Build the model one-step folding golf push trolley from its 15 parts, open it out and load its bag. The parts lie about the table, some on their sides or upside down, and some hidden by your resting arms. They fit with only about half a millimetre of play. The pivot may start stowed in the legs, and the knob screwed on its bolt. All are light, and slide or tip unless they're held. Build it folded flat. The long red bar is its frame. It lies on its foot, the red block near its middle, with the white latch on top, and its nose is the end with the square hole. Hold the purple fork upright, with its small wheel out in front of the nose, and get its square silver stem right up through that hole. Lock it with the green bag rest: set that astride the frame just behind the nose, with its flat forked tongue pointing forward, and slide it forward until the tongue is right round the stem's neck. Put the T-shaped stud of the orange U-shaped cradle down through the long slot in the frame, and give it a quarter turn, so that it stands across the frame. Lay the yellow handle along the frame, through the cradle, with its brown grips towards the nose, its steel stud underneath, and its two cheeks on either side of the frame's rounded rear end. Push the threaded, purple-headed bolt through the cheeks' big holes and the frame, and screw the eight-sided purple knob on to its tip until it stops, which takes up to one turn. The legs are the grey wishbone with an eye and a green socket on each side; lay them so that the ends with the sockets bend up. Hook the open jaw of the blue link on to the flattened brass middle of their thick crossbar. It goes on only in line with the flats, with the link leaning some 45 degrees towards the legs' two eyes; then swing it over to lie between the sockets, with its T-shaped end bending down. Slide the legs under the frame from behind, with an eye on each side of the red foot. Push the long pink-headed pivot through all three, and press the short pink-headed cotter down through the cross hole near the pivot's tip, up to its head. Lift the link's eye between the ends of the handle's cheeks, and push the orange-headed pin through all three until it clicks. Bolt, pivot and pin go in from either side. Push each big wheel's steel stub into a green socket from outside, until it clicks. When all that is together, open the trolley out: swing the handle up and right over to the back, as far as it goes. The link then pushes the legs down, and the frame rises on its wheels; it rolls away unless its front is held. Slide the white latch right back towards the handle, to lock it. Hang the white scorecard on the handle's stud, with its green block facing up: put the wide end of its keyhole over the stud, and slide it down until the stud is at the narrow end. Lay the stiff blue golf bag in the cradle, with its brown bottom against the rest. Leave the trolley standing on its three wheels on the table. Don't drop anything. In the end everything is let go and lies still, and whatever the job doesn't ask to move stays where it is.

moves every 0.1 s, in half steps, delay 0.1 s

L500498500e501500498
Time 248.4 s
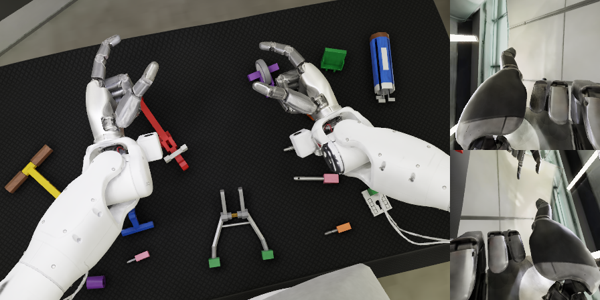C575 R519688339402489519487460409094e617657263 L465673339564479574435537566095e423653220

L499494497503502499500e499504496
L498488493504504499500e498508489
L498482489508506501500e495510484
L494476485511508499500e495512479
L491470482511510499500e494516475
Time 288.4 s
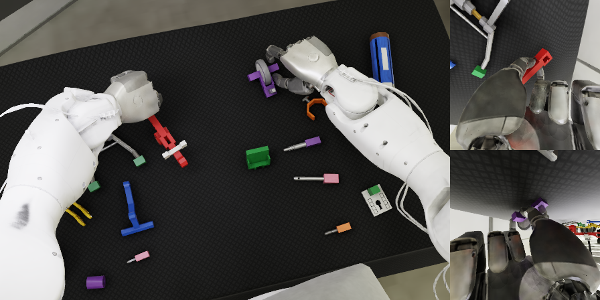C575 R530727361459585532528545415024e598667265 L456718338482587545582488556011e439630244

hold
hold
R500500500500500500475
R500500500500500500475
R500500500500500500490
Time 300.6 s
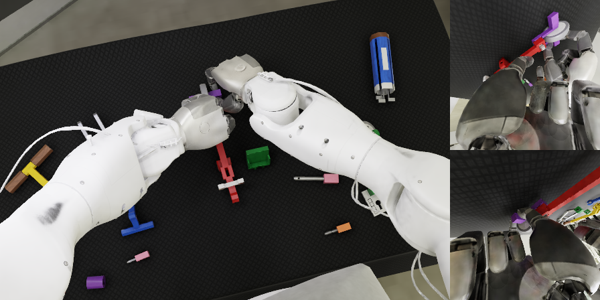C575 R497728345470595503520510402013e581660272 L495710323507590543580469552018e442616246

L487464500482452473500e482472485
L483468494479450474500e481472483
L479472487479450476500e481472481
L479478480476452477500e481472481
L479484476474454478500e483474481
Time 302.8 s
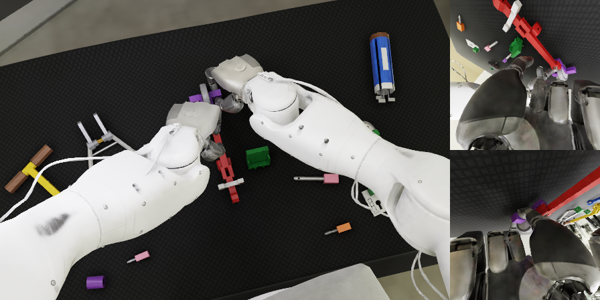C575 R497728345470595503520510402013e581660272 L505713313527596493475514596018e445611247

L574536481479488493500e548534525
L531514490491496497500e520512509
L505504498
hold
hold
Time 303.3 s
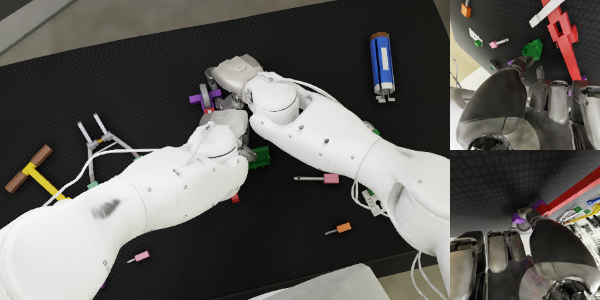C575 R497728345470595503520510402013e581660272 L514718311530594485471524592018e453617252

hold
L503508497
L508514496
L508516496
L506518496
L505518498e519502507
L505518498e521500507
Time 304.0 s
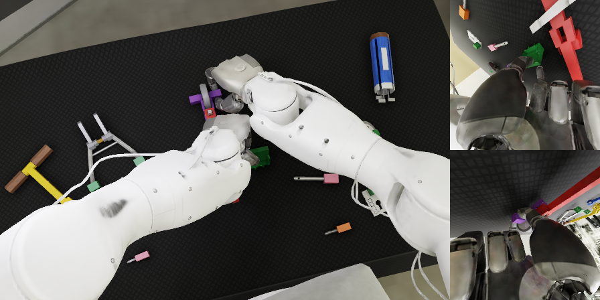C575 R497728345470595503520510402013e581660272 L515722310531594485471525592018e455619253

L506516500
L507516498
L504510499
hold
hold
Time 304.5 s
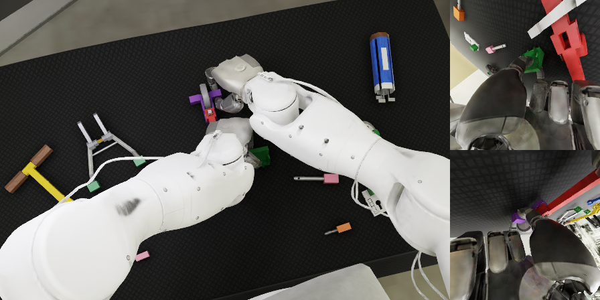C575 R497728345470595503520510402013e581660272 L517725310531594485471524592018e458621254

L500500500500500500482
L500500500500500500482
L500500500500500500494
L500500500500500500494
L500500500500500500494
L500488500
L500476500
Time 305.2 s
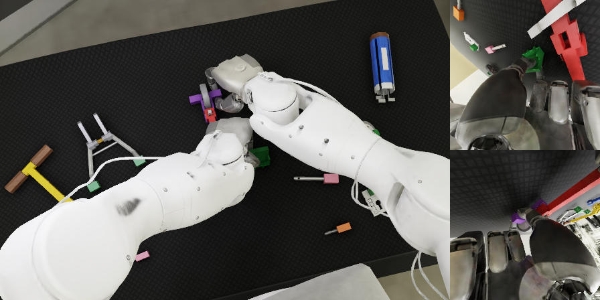C575 R497728345470595503520510402013e581660272 L517724309531594485471524592008e458620253

L499474502
L498474499
L498472499
L499476502e507474498
L499488502e508482501
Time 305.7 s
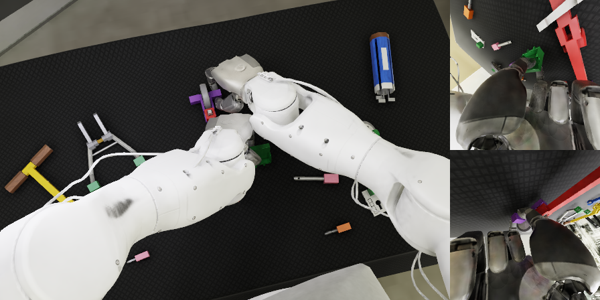C575 R497728345470595503520510402013e581660272 L517718309531594485471525592008e456615253

hold
hold
hold
L485490506508498503494e493488496
L455468514521496507494e479466487
L437448518529492508494e469450479
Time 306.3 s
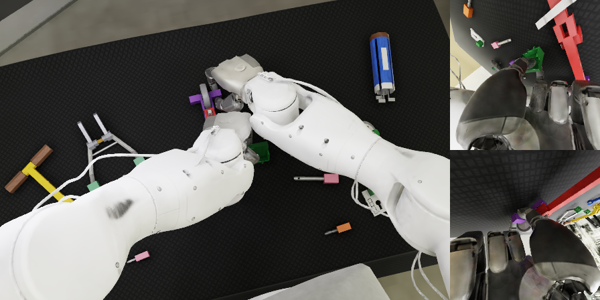C575 R497728345470595503520510402013e581660272 L512714311528596492469517594008e456611252

L449454512524492504494e475460481
L479480505510498501494e488484492
L495496502
hold
hold
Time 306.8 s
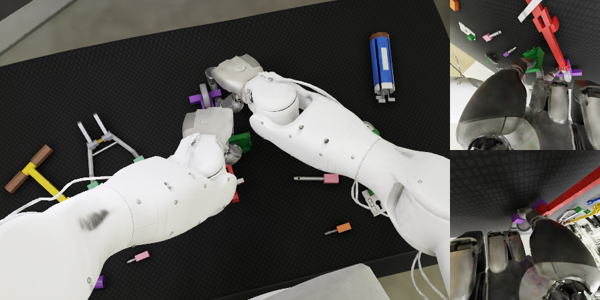C575 R497728345470595503520510402013e581660272 L506709312527596503466506594008e452606249

hold
L476504528512498502494e496510501
L425508576532494507494e483528500
L414510576532494507494e479532499
L457506532514498503494e490516499
L492502504
hold
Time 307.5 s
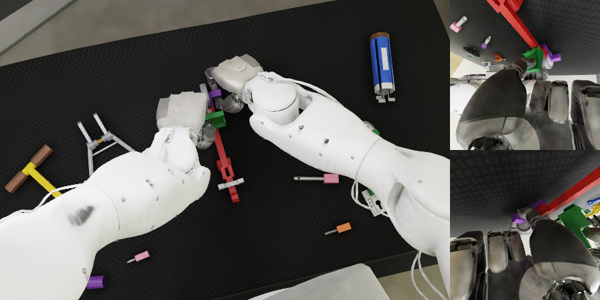C575 R497728345470595503520510402013e581660272 L493710324523595521464488592008e450610249

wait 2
L500502500
L502506501500498500494
L502508501
L500508500e521492507
L500508500499496502494e525490508
L502504501
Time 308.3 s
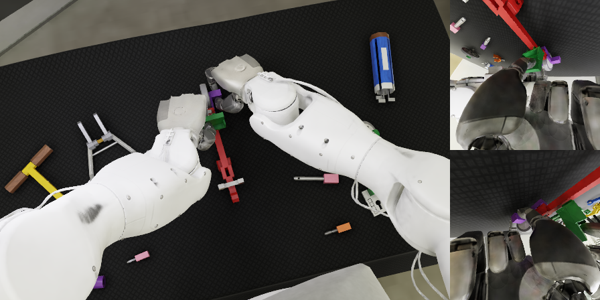C575 R497728345470595503520510402013e581660272 L493712324522595521462488592008e452610250

hold
L500504500
L500508500
L500508500e515498505
L500504500e515494505
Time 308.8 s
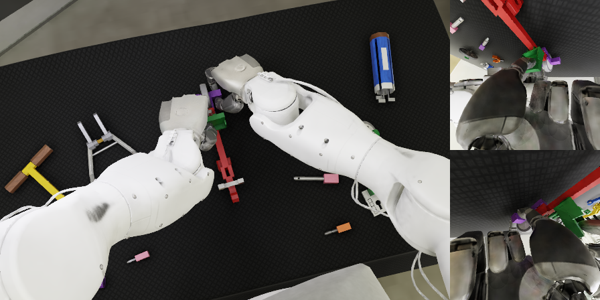C575 R497728345470595503520510402013e581660272 L493713324521595521462489592008e453610251

L499504502
L499506502
L500508500
L500504500
hold
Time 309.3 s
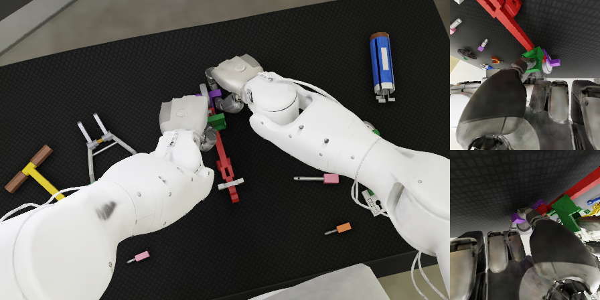C575 R497728345470595503520510402013e581660272 L493714324521595521462488592008e455611252

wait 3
L499502502
L499504502501502498495
L499502504
L498500506
L498502506
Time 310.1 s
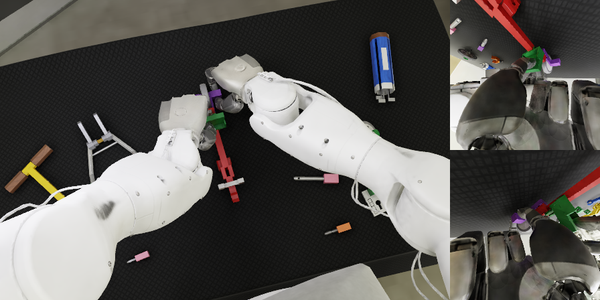C575 R497728345470595503520510402013e581660272 L493715325522595521462488592008e455611252

L498502506
L498502506
L498502506
hold
hold
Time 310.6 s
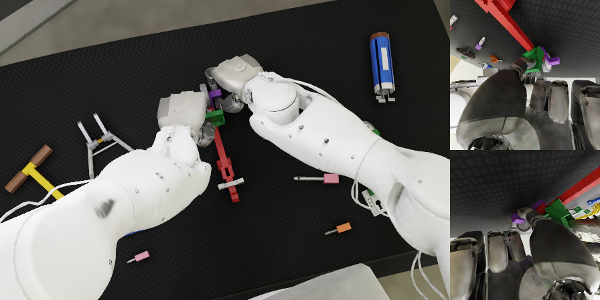C575 R497728345470595503520510402013e581660272 L493715327522595522462488592008e455612252

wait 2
L499500502
L498500506
L499500504
L499500504
L497500508
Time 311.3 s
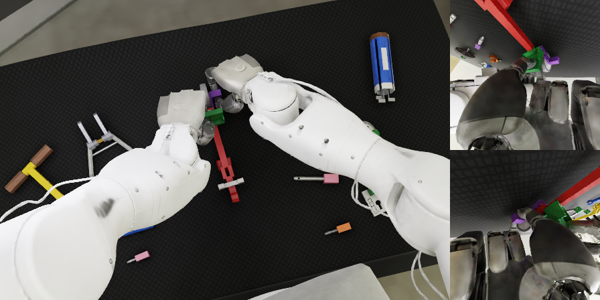C575 R497728345470595503520510402013e581660272 L492715328522595521462488592008e455613252

L498500506
L499500504
L498500506
L499500504
hold
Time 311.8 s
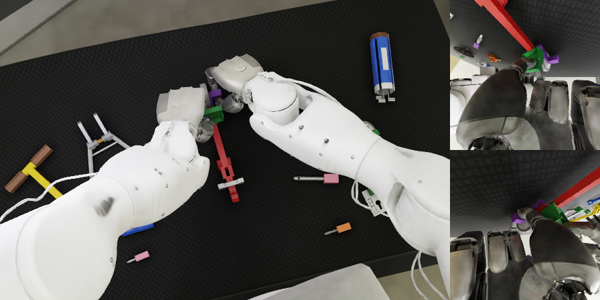C575 R497728345470595504520510402013e581660272 L492715329522595521463488592008e455613252

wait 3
R500500500499500502514 L499500502500500500514
R500500500499500502510 L499500502500500500511
R500500500500500500507 L497500501500498500506
R502500501
hold
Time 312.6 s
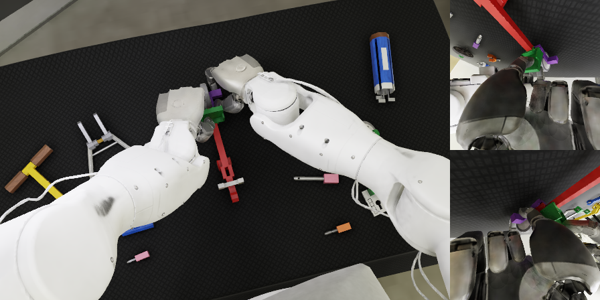C575 R497727345470595503520510402019e582660272 L492715329522595521462489592015e455613252

hold
R506488502 L498488499
R508478501 L495476496
R509474499 L493474496
R509474499 L493474496
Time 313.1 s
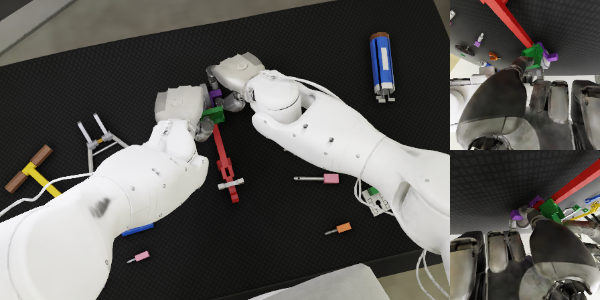C575 R498724344470595503520510403019e584659272 L491711328522595521462488592015e454610251

R510474501 L493474496
R510474501 L493474496
R506486500 L495486496
L498496499
hold
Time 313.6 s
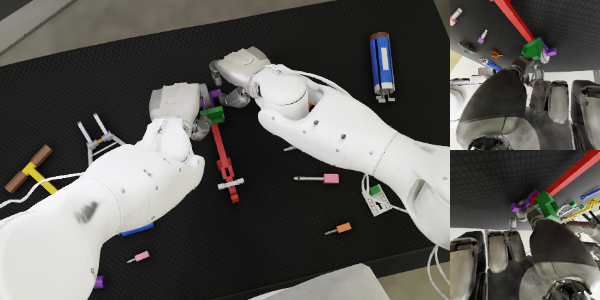C575 R500719345470595504520510402019e588657273 L490706327522595521462488592015e452606249

hold
R500498500503498499500e502498501
R499494502510492497500e503492503
R498488506517486493500e506482508
R500486506525480489500e506472513
R502484505531472485500e510464514
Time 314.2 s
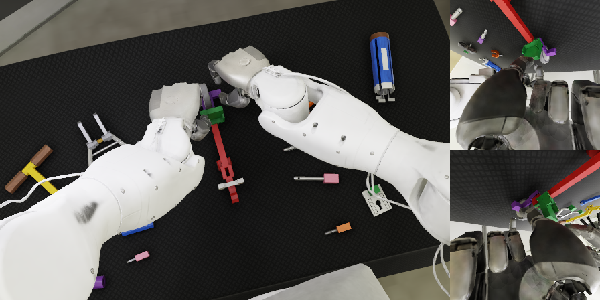C575 R500717345474596512530520407019e589653275 L490706327522595521462488592015e452606249

R509486503534466482500e514458515
R517490500534460480500e516452516
R529496495534458476500e518448515
R543504492533456473500e521446512
R557512488529454472500e522444510
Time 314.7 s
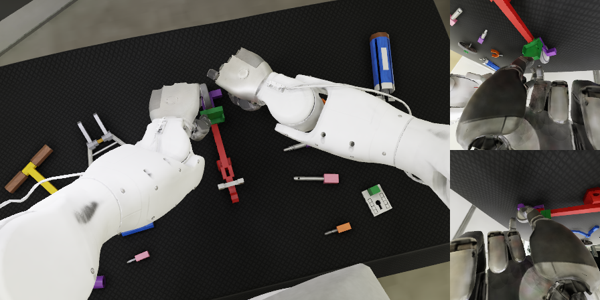C575 R506717344485593534567535435019e593641278 L490706327522595521462488592015e452606249

R573516485523454470500e523442506
R587520481517456470500e524444504
R596522478512460470500e523446500
R601522478508464471500e522450497
R601520478505468472500e520456496
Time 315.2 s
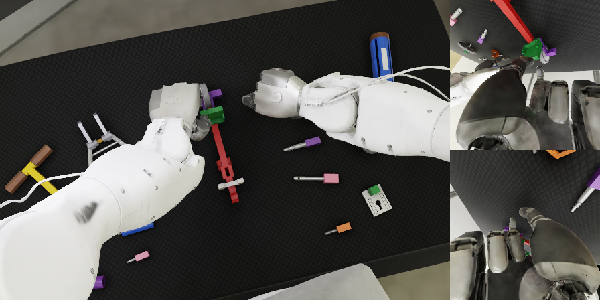C575 R530723338495590544594519472019e599627279 L490706327522595521462488592015e452606249

R594516478502474475500e519462494
R581512479500480481500e516470495
R562508485498486487500e512478496
R537504492499492491500e507486498
R514500496e503494499
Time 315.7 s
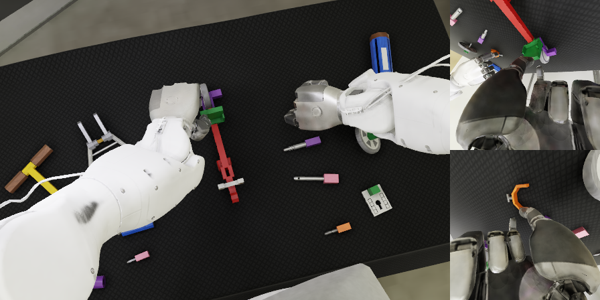C575 R549726334502590543599504488019e603620278 L490706327522595521462488592015e452606249

hold
hold
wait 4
R501506503497498497496
R502514507496498494500
R499516508494498494500
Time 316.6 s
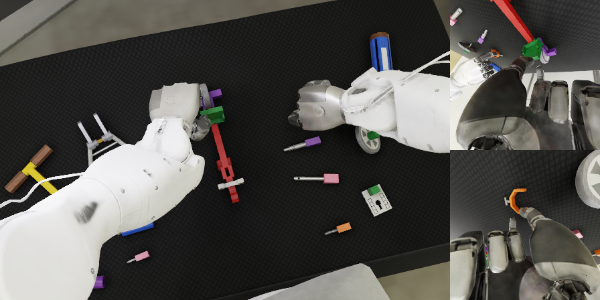C575 R550727334504591542599501490017e602620279 L490706327522595521462488592015e452606249

R499516508494498494500
R497518508
R498518506
R500518506
R500516506
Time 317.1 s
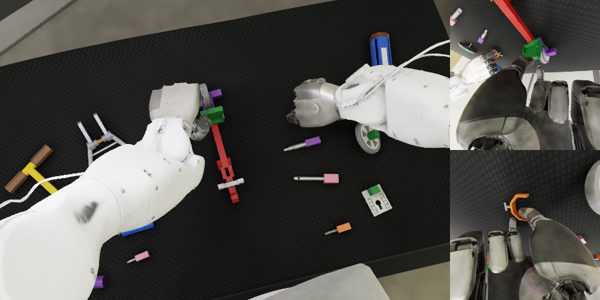C575 R550732337506591540600498490017e598624280 L490706327522595521462488592015e452606249

R499510502
R499504502
hold
R502502501501502498484
R502502501501502498484
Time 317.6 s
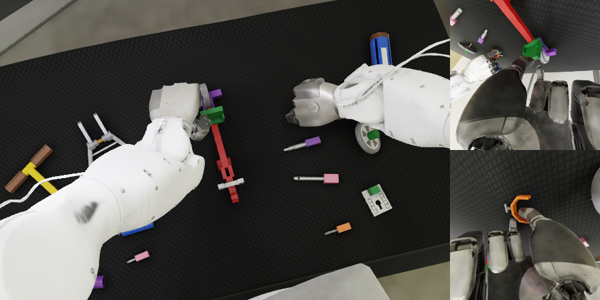C575 R550733337506591540599497490001e597625280 L490706327522595521462488592015e452606249

hold
hold
hold
R500488500
R500476500
R502476501
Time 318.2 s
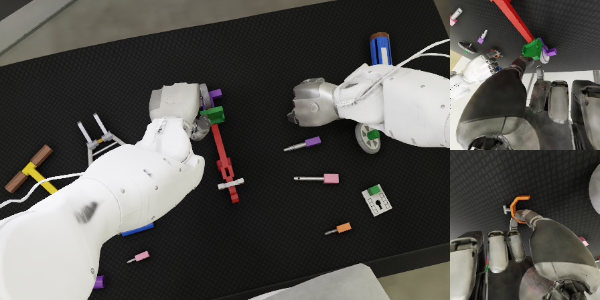C575 R550730337506591540600497490001e598624280 L490706327522595521462488592015e452606249

R500476500
R500474500
R502476501
R502488501
hold
